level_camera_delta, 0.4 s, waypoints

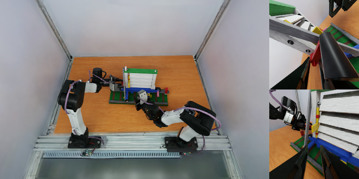R 12 807 444, -52 20 83, 85 -1 53, 31. L -85 820 559, 97 19 16, -5 76 -64, 22. Camera 944, 0 85 52, 100 0 0

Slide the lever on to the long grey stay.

R500500500500500500501 L458503500497498502488
